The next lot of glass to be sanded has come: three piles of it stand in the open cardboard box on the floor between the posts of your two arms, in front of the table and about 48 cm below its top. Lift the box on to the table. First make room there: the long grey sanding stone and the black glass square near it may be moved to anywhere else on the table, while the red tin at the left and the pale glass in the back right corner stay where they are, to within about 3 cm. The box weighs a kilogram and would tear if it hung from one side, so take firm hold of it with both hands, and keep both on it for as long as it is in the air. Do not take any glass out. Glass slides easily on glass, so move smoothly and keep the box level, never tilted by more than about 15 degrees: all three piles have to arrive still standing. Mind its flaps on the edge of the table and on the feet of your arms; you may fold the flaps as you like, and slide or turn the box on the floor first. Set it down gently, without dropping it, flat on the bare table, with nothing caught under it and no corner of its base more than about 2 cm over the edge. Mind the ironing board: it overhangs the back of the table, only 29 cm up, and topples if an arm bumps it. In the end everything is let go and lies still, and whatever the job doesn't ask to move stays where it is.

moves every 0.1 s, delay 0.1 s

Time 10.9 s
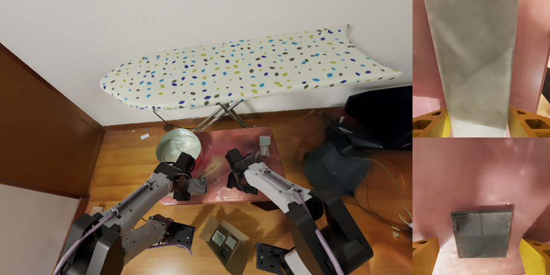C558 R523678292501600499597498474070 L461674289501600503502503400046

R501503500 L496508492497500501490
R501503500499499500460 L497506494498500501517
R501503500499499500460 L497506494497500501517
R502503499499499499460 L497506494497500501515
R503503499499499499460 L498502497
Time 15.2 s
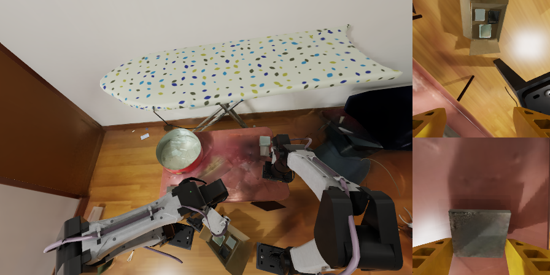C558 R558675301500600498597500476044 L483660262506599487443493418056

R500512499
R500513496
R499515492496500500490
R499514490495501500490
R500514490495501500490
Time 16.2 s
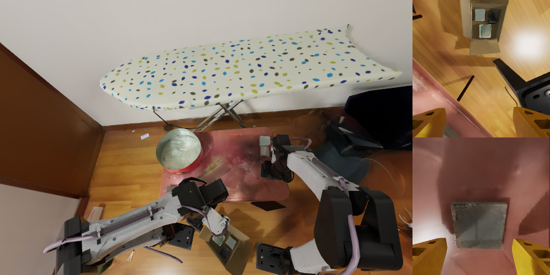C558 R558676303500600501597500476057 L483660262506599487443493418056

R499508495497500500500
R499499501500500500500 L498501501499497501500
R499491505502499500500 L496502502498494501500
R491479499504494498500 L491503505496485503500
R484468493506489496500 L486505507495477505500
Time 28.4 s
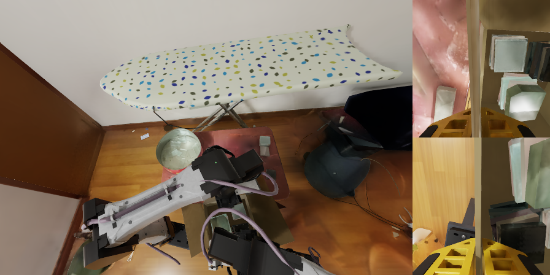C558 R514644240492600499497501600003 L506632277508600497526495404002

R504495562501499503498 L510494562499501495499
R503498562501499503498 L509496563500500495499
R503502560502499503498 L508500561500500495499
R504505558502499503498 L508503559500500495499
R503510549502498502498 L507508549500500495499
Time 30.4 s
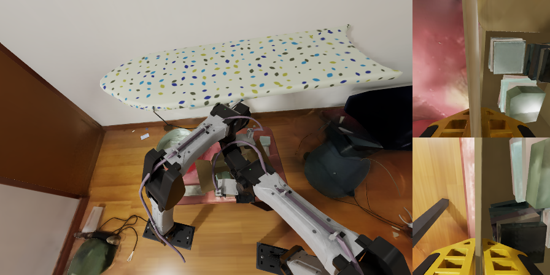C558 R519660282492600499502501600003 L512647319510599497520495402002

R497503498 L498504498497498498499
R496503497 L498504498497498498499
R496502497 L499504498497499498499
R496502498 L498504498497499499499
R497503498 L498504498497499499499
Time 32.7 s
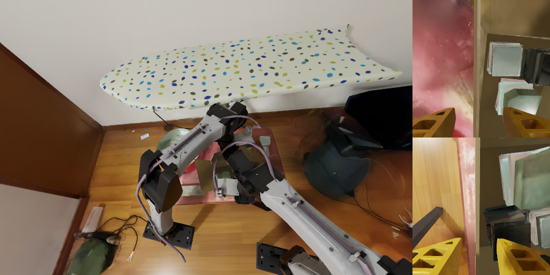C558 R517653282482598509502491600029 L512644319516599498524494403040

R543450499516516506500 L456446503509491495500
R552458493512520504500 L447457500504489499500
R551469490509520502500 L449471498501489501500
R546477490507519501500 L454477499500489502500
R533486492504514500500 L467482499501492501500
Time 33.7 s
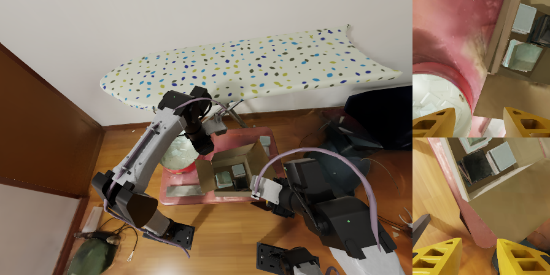C558 R540632278482592535535472590029 L488627320517598503545495411040

R505498500 L495489499504501500500
R505499499 L495489499504501500500
R505499499 L496490499504500499500
R504499500 L498493500503500500500
R503500500 L499496500
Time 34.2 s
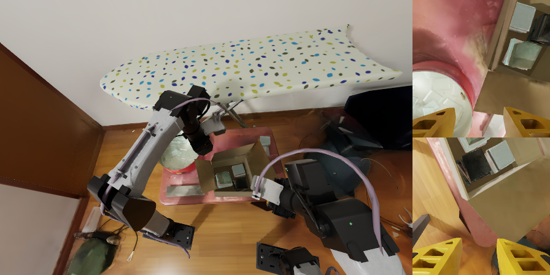C558 R541631278483592536536471589029 L487624319518598506544497410040

R502500500
L501500502
L501500502
L501499502
L502499502
L502499502
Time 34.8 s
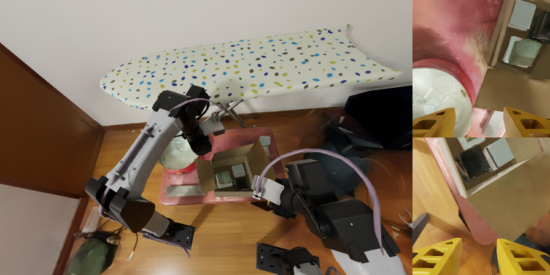C558 R542631278484592537537471589029 L486624319517598506544498410040

L501501501
hold
hold
hold
hold
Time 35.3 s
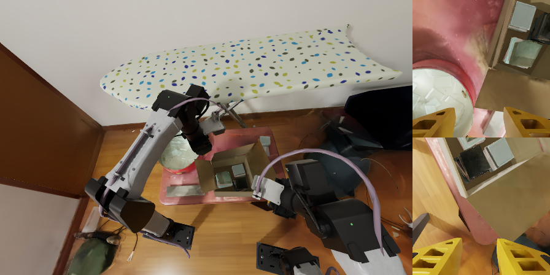C558 R542631278484592536537471589029 L486624319517598507544498410040

hold
hold
hold
hold
hold
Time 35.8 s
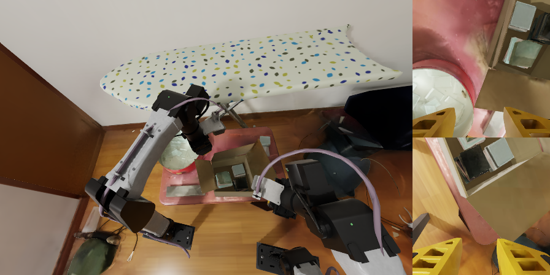C558 R542631278484592536537471589029 L486624319517598506544498410040

hold
hold
hold
hold
hold
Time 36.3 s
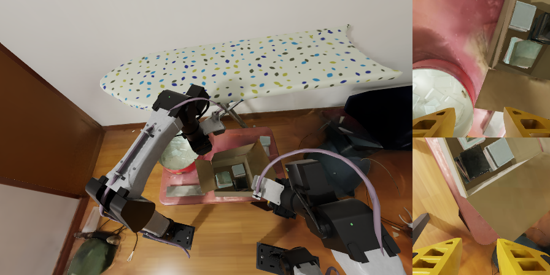C558 R542631278484592536537471589029 L486624319517598506544498410040

done
